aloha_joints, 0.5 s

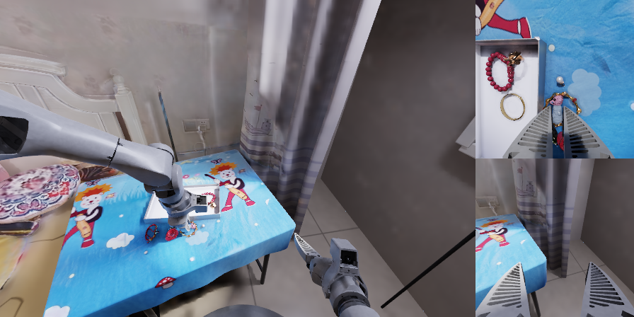R joints -107 3 -8 -145 -3 -26 -11, 391 -227 105, 88 -12 -47, -13 -99 0, 119. L joints -50 44 133 -112 -59 52 -4, 501 221 19, 26 4 -96, -96 -13 -26, 19. Base. Camera 49 27 670, 81 0 -59, 0 -100 0
[-0.866, 0.767, 2.320, -1.952, -1.022, 0.900, -0.065, 0.16, -1.864, 0.045, -0.140, -2.532, -0.053, -0.452, -0.198, 0.99, 0.000, 0.000, 0.000]

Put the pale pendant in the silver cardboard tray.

[-0.934, 0.794, 2.325, -1.995, -1.035, 0.922, -0.115, 0.00, -1.864, 0.045, -0.140, -2.532, -0.053, -0.452, -0.198, 0.99, 0.000, 0.000, 0.000]
